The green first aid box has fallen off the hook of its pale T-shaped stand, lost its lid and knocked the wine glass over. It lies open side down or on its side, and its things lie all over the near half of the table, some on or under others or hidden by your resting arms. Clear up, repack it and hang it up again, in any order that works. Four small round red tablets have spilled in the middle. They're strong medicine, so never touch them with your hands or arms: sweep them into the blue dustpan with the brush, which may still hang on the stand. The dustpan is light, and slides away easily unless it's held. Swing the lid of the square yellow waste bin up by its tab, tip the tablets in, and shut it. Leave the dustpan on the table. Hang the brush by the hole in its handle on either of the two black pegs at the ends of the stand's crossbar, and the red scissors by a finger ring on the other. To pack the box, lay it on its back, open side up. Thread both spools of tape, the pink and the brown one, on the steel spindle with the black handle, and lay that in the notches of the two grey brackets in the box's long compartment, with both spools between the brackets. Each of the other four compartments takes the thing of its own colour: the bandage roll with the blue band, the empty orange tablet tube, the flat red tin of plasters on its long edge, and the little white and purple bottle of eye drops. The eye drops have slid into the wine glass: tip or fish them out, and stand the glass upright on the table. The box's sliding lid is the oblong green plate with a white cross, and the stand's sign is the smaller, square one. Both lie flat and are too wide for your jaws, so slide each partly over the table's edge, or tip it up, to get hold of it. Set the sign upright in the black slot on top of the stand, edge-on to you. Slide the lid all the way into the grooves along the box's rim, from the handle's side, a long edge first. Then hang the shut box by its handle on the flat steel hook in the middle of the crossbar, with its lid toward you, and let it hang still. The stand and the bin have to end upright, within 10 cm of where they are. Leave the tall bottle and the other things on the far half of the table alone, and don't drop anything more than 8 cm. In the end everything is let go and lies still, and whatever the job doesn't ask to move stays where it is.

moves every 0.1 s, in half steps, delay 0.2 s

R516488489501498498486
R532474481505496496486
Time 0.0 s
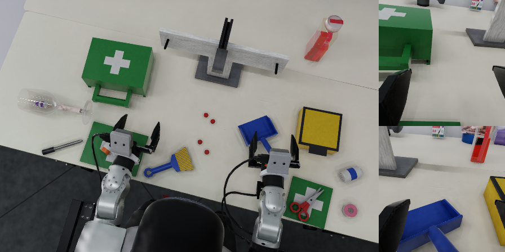C575 R550718301513516598599497487082e534712213 L469718314531519593595485472082e449710225

R550466470507496496460
R556464464508498498460
R562470460506498500460
R565474457504500501462
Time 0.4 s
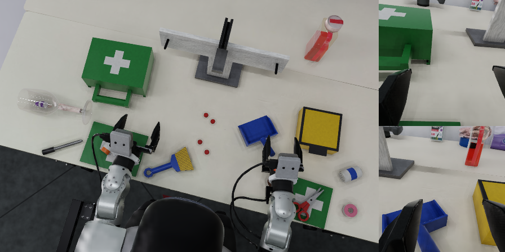C575 R557714297511514598599495490038e537711210 L469718314531519593595485472082e449710225

R571484457503502503474
R575492456499502504492
R574506461495504505500
R573516463491508507500
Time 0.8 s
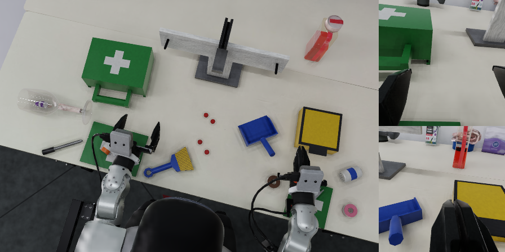C575 R567712290510513599600497491000e541708206 L469718314531519593595485472082e449710225

R549514476493508504500
R535524484493510504500
R524534489493510504500
R520530490492508502500
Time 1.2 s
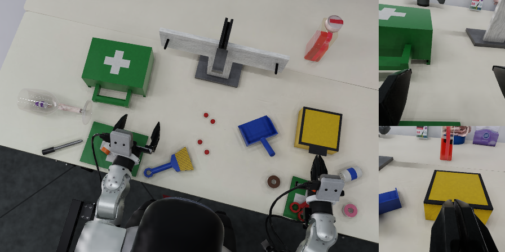C575 R575715286512518598599500487000e544707205 L469718314531519593595485472082e449710225

R510528493494508500500
R507526494494508500500
R507528494494510500500
R509520493496506499500
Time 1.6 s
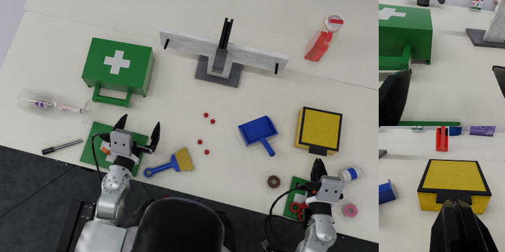C575 R576720285515521597599501484000e543707205 L469718314531519593595485472082e449710225

R507516494496506499500
R507516494496506499500
R505518495496506499500
R507520494496506499500
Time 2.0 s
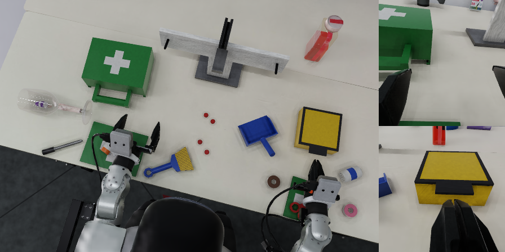C575 R576722285518523596598502481000e541708206 L469718314531519593595485472082e449710225

R507518494496506499500
R507512496496504499500
R507506496
R507504496
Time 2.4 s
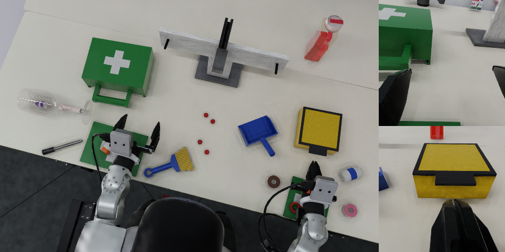C575 R576725285520524595598502479000e540708206 L469718314531519593595485472082e449710225

R507502496
R507502496
R507500496
R505500496
R505500496
R504500499
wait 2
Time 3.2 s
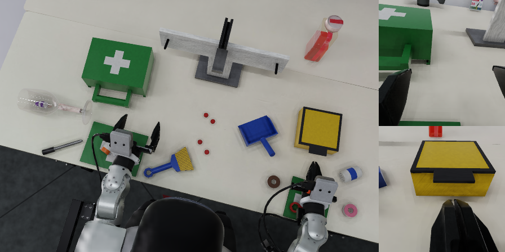C575 R576726285520525595598501479000e541708207 L469718314531519593595485472082e449710225

hold
R505506519
R511512539
R510514545
R506516538
R502494520
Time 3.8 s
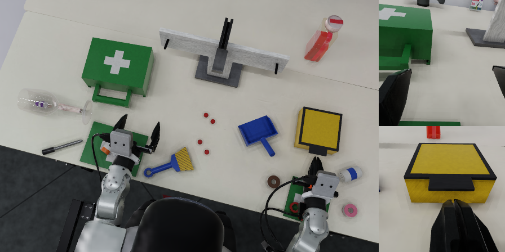C575 R578726290521525595598501478000e542709210 L469718314531519593595485472082e449710225

R498470507502500499500
R495444505506500498500
R496428509512500499500
R500418521514498498500
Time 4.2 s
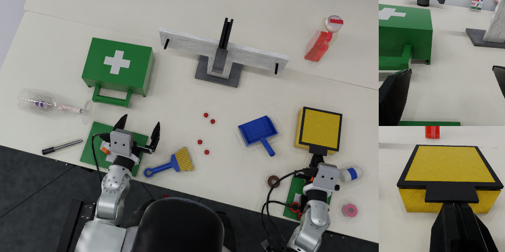C575 R579724292522525594597499478000e544709213 L469718314531519593595485472082e449710225

R502414529516498500500
R506416542518498499500
R506424550518500499500
R509436562518500499500
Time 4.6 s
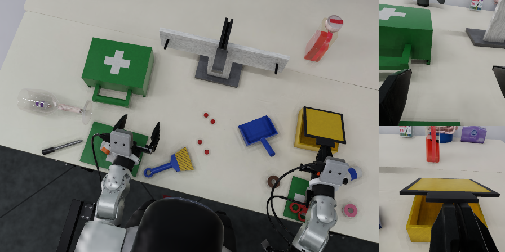C575 R580710296522517596598499478000e547708216 L469718314531519593595485472082e449710225

R513448567516500500500
R511468561512498499500
R508480550510498497500
R505490534
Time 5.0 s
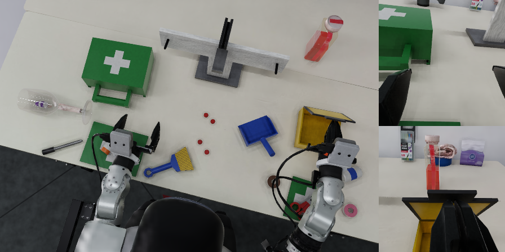C575 R582700307522506597598501478000e550707225 L469718314531519593595485472082e449710225

R502492529506498498500
R499492527
R499490527506498498500
R496492524
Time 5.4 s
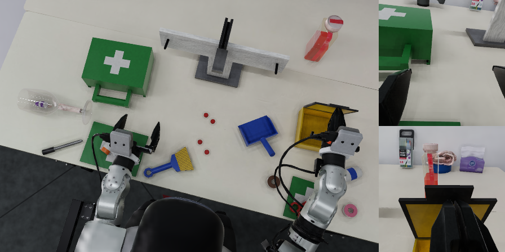C575 R584699312523503597597501477000e551706230 L469718314531519593595485472082e449710225

R498492521506498498500
R496492522506498498500
R496492524506498498500
R494492522506496498500
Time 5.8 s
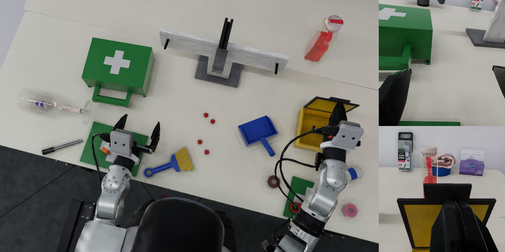C575 R585699315523501597597501477000e551705233 L469718314531519593595485472082e449710225

R494494516
R491494511
R490492509
R490490509
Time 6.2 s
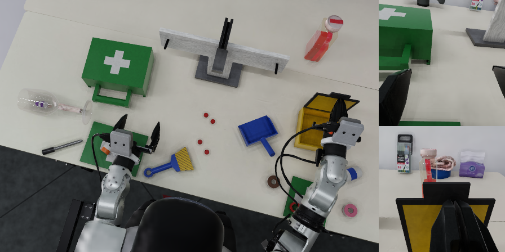C575 R585699317523500597597501477000e551705235 L469718314531519593595485472082e449710225

R490490509
R490490507
R493492506
R495494504
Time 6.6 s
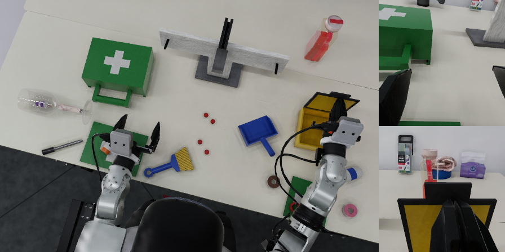C575 R584698317522499597597501478000e551705235 L469718314531519593595485472082e449710225

R497496503
hold
hold
hold
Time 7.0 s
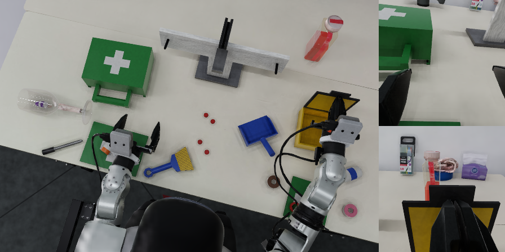C575 R584698318522499598598501478000e551705234 L469718314531519593595485472082e448710226

hold
R494500471 L521492494508516512492
R487502439 L543482490517532522492
R490500449 L562476483526546532470
R495490476 L569476479529550536474
R501492498 L570480476532552539465
L568482477532552539478
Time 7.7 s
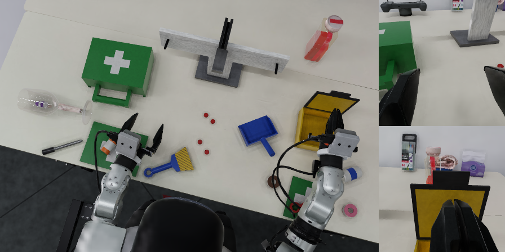C575 R582698311521499598598499479000e550707229 L478715311549514586587504450051e444709228

R503502497 L566486475534552538488
R503502497 L561490475534552538500
R501502498 L555498472534552540500
R501504498 L549502474534552540500
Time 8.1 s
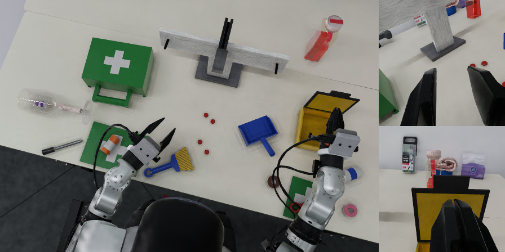C575 R582698311521498598598500479000e550707229 L490711307571512569563534430030e437708234

L541506474534552540500
L535506476535552538500
L527510476536550540500
L523510477535550538500
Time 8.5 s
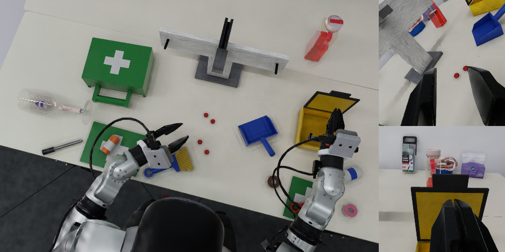C575 R582698311521499598598500479000e550707229 L498711302587518546527561425030e433705243

L517512479536550540500
L515512479535550538500
L509514479536550540500
L503514481535550538500
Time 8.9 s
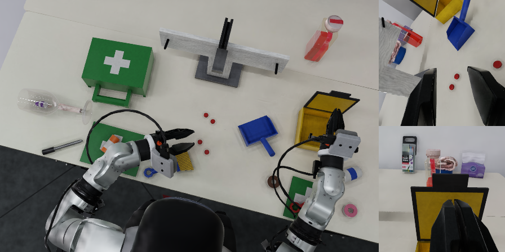C575 R582698310522499598598500478000e550707229 L502713298592531523489578438030e430702253

L497514482537550537500
L493512483537550537500
L489514482537550537500
L486512485537548537500
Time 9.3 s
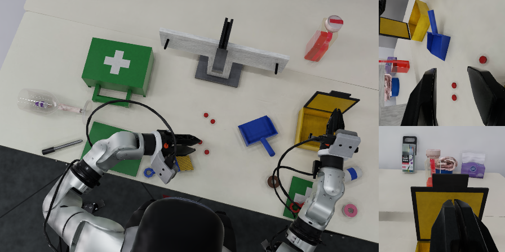C575 R582698310522499598598500478000e550707229 L503715293587548502455583466030e430697262

L482514486537548537500
L480512489537548535500
L477512492535550536500
L475512492535550536500
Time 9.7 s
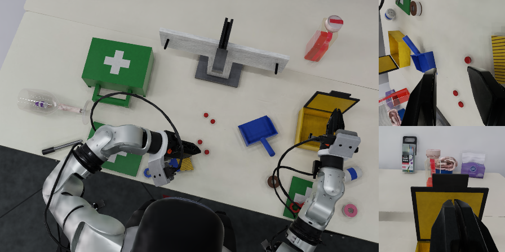C575 R582698310522499598598500478000e550707229 L501717289573567489433574502030e432692270

L471512494535552536500
L469514494535552536500
L468512498532552535500
L466510499532552535500
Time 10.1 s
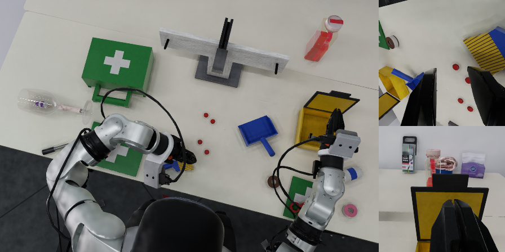C575 R582698310522499598598500478000e550707229 L497720286552584483426554541030e436687277

L467508501530550533500
L466506499528550532500
L471504500525548528500
L473502501522544527500
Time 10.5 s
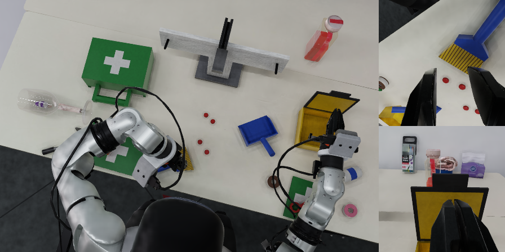C575 R582698310522499598598500478000e550707229 L491722285527595487437528572030e440681282

L476500503519538524500
L478498504517534522500e519460517
L479498506514532521500e519460516
L477500508516530520500
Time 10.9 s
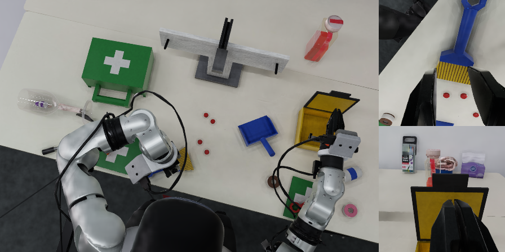C575 R582698310522499598598500478000e550707229 L486723284509599493455510589030e444677285

L486500508510516514500
L498496509505506505500
L505494511
L508492512503496497500
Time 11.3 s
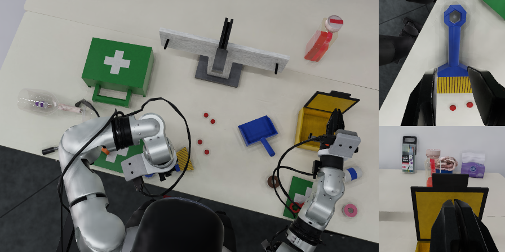C575 R582698310522499598598500478000e550707229 L482724283499600498468502595030e446673287

L508492512505496496500
L508492512503496497500
L507492510503496497500
L506494507
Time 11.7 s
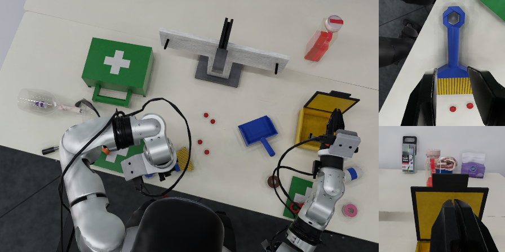C575 R582698310522499598598500478000e550707229 L482724284498600498468501595030e446673287

L503496503
hold
hold
hold
